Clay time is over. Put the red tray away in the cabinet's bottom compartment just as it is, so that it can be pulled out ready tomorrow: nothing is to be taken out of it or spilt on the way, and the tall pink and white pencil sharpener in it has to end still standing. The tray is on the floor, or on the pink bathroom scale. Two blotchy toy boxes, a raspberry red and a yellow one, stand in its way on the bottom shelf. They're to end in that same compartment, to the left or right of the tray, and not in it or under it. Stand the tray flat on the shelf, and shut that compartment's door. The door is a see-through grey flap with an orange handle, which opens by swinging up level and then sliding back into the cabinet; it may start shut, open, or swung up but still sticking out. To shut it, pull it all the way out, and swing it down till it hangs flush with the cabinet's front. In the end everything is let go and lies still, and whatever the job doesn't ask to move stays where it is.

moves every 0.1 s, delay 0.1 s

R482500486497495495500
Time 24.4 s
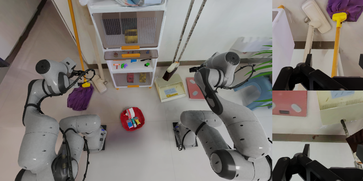C561 R609689392498589546400500495089e599643242 L389686386499587549400500497089e410643236

R463500471495490491500
R447499458493486487500
R442497450493485485500
R441498448494485485487
R440500448495485485487
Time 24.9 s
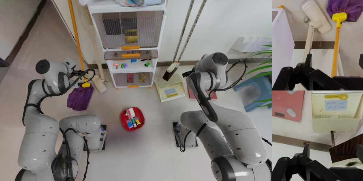C561 R591689379504593538404514477087e603648237 L389686386499587549400500497089e410643236

R439505454497485485484
R437509459498485485494
R436516467501485485495
R435521474503485485500
R435527483506485486500
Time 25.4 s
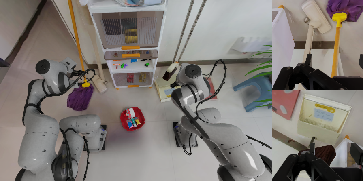C561 R566693364515591539416532457071e611655234 L389686386499587549400500497089e410643236

R435531492508484487500
R433535503511484489500
R433538509512484489500
R433542513512484490490
R433545515512483490490
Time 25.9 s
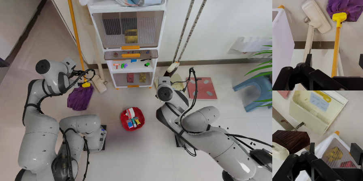C561 R542704362518580557434553447069e610652236 L389686386499587549400500497089e410643236

R435549519511483489482
R439550524511483488490
R444552531511483487491
R446553535511483487500
R449555538510483487500
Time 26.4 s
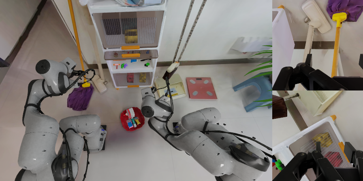C561 R521722368514565574457571445051e591647240 L389686386499587549400500497089e410643236

R452556541510483487500
R457557544510484487500
R460557546510484486500
R463555548511484486500
R465553551514483485500
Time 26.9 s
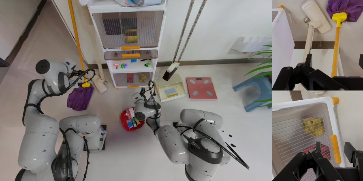C561 R506744382506556583481582446051e560655246 L389686386499587549400500497089e410643236

R470551552514484486489
R473550552514485487489
R481544551512490491484
R487539549509494494492
R490525536506496497493
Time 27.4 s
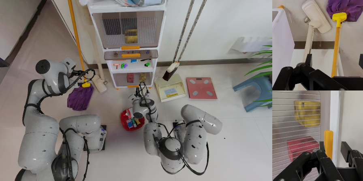C561 R499762397500545589500589455032e538677251 L389686386499587549400500497089e410643236

R491514523504497499500
R491506511502498501500
R492504504
R493504502
R495504502
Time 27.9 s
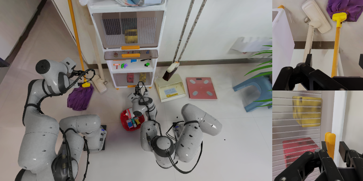C561 R497765402499543590502590457031e533687255 L389686386499587549400500497089e410643236

R497503502
R499503503
R500502503
R500502503
hold
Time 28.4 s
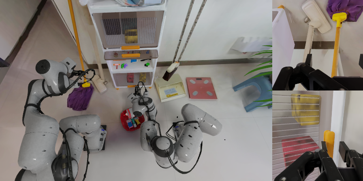C561 R496765403498542591501591458031e533688255 L389686386499587549400500497089e410643236

hold
hold
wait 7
R501501505
R502502511
R502502511
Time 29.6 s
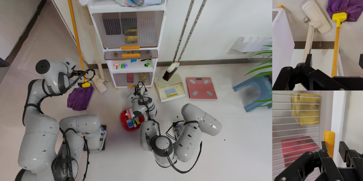C561 R496766403498542591501591458031e532688256 L389686386499587549400500497089e410643236

R501502509
R500501506
R498501503
R498500502501499499469
R499500502501499499469
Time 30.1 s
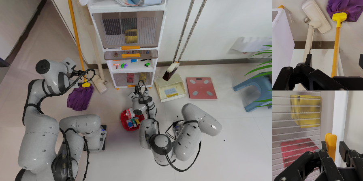C561 R497766405498543590500590457029e531688257 L389686386499587549400500497089e410643236

R500500503501499499472
R500503501500499499481
R500503501500499499481
R500503500500500499481
R500503500
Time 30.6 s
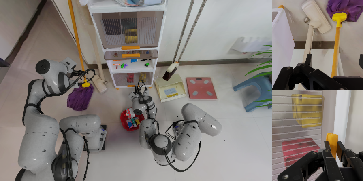C561 R497766406498542591501591458020e531688257 L389686386499587549400500497089e410643236

R500503499
R500503499
R500503499
R500499484493500500490
R499496470487500500490
R499491452479500500490
R499486437471500500490
R499480429467500500490
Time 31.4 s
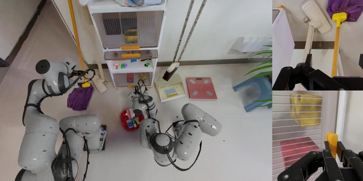C561 R497765401498549587502587451020e535677259 L389686386499587549400500497089e410643236

R499474426465500500490
R499471432467499501490
R499469440469499502490
R499469449472498502490
R499469456474498502490
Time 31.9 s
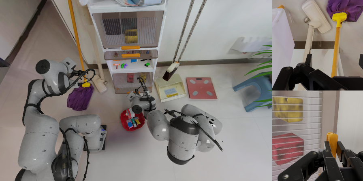C561 R497757381500574567502567426019e552641269 L389686386499587549400500497089e410643236

R499469462476499502490
R499470465477499501490
R499469465475499501490
R499468464473499501490
R499463463470499501490
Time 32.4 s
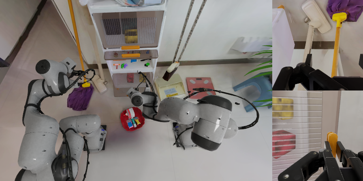C561 R497744370499588548502548412018e574622281 L389686386499587549400500497089e410643236

R499458463469499500490
R499453466469499500490
R499450468469499500490
R499446472469499500490
R499443475469499500490
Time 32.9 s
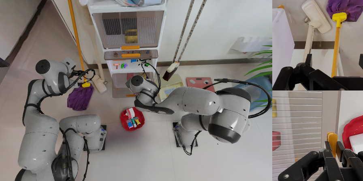C561 R498726361500599515502515401018e588617287 L389686386499587549400500497089e410643236

R499450480472499500490
R499459484475499500490
R499474486481499500490
R499484487486499500490
R499494487490499499490
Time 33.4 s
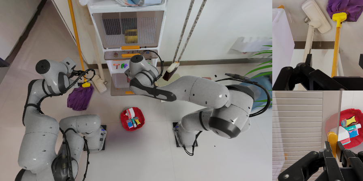C561 R498709360500600493502493400018e590617290 L389686386499587549400500497089e410643236

R499499486492498499490
R499501486492498499540
R499502486493498500540
R499503487493499500540
R502507486492499499535
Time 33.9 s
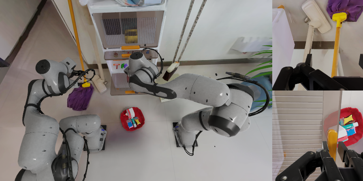C561 R496706360499600492502492400036e589616291 L389686386499587549400500497089e410643236

R505510488493499498527
R505509493495499498518
R504507497497499499509
R502503499
hold
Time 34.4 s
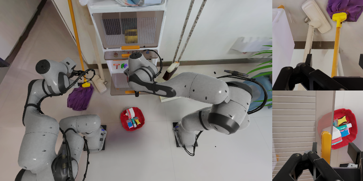C561 R497709357501599485503485401063e589616293 L389686386499587549400500497089e410643236

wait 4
R501499500
R502499500
R502499500
hold
hold
hold
R502501500
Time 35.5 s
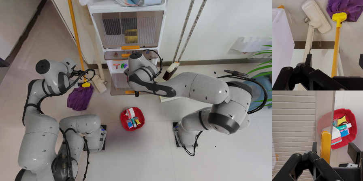C561 R497708357500599486503486401063e589616293 L389686386499587549400500497089e410643236

R502502500
R502502500
R501502500
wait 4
R500503504508500500500
R501506507516500500500
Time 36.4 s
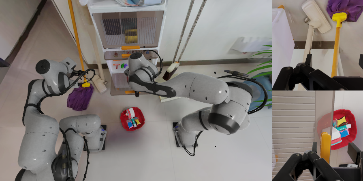C561 R498709357501599486503486401063e590616291 L389686386499587549400500497089e410643236

R501508511524500500500
R501510512529501499500
R502510511531501499500
R502510512532501499500
R503508512532501500500
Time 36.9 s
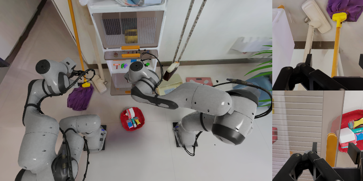C561 R497712360500599514504514401063e592618282 L389686386499587549400500497089e410643236

R502506512531501500500
R502504512531502500500
R500503512531501500500
R499498522530501501500
R498493531529500501500
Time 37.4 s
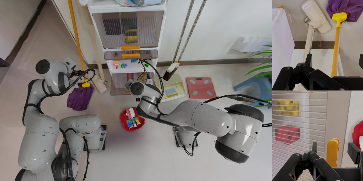C561 R498715363500588547504547412063e591623268 L389686386499587549400500497089e410643236

R498491539527500501500
R496492543526500502500
R494493543524500502500
R493494544524499502500
R492493543524499501489
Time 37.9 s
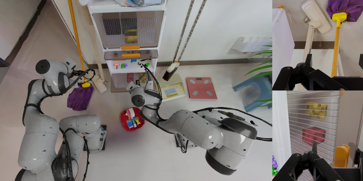C561 R500714378500571571503571429063e582631258 L389686386499587549400500497089e410643236

R492493543524499501489
R491493541518498501484
R491492541512498502492
R489492535507498502490
R487491532504498503500
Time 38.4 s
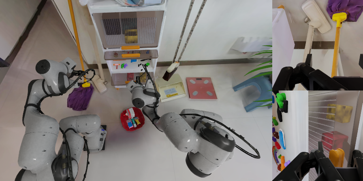C561 R501715393501557582503582443043e567639255 L389686386499587549400500497089e410643236

R484491525503498503500
R483490521502497503500
R482488503502497503512
R482486487502497503512
R481488461501498505510
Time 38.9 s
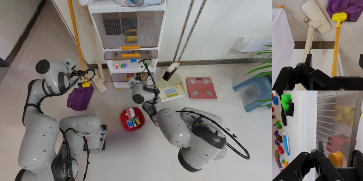C561 R501714399501555583503583445051e563640256 L389686386499587549400500497089e410643236

R482492438501499506500
R485504441501510523500
R489513454502520539500
R494519473502528551495
R495522486502532555495
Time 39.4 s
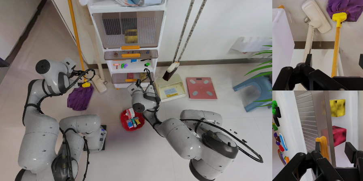C561 R500717383499557582470578446052e571644248 L389686386499587549400500497089e410643236

R492523491503532558484
R490523494503532559488
R488524497503533559480
R487524499503533559489
R486524503502533558486
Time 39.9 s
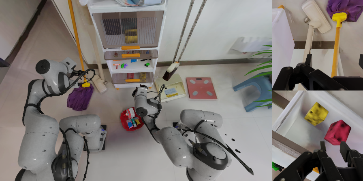C561 R503727382497556583408531476026e566654241 L389686386499587549400500497089e410643236

R485524506501533558495
R485525511500533557500
R483526514499533557500
R480527517498532556500
R478528519497532557500
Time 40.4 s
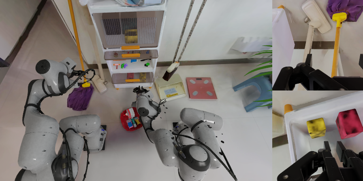C561 R506737388497555583409464521021e556663243 L389686386499587549400500497089e410643236

R477529521496532557500
R476530521495532557500
R474531520494532558480
R472531519494532559480
R470521509494521545482
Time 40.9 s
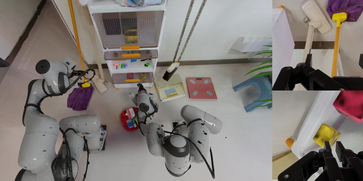C561 R508749399498556583467421552009e542665253 L389686386499587549400500497089e410643236

R468511501495511530492
R466501493495503519500
R466498487496500514500
R467497485497498512500
R469497486498498510500
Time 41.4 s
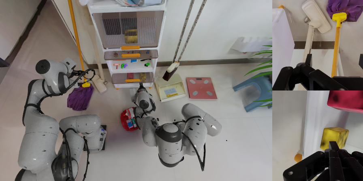C561 R506752402497557582489418556000e537662263 L389686386499587549400500497089e410643236

R475498488497498508500
R484498492498499505500
R492499496498499503500
R498500498
Re500499501
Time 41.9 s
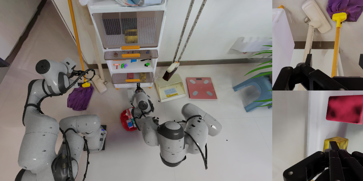C561 R499751398490559580494419559000e538659264 L389686386499587549400500497089e410643236

R504501502
R503501503
R500500504
R499500503
R499500502
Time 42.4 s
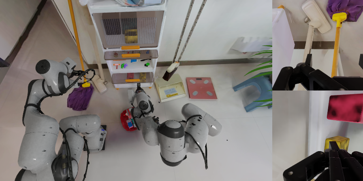C561 R500751398491559580494419559000e538658264 L389686386499587549400500497089e410643236

hold
hold
hold
hold
hold
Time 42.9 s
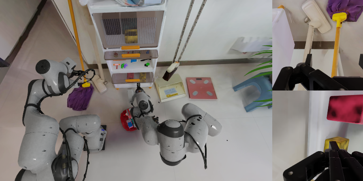C561 R500751398491559580493419559000e539659262 L389686386499587549400500497089e410643236

R500486485503502499500e516537448
R499485483503502500500e517538445
R498470467505503500500
R499454461509505500500
R501438459512507501500
R502423467515509501500
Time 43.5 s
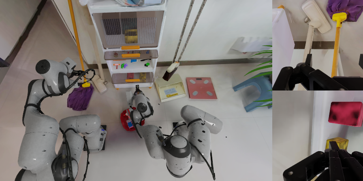C561 R496745387491560579492420560000e548669246 L389686386499587549400500497089e410643236

R505416475517510501500
R509433501514510501500
R513454524510509501500
R515469538507508501500
R514475544503507501500
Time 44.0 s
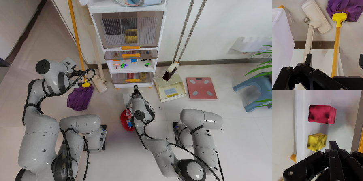C561 R496726384495549587496413549000e560684232 L389686386499587549400500497089e410643236

R507475539502505500500e470483524
R502476532
R499482521
R499483516
R498498499500499502500
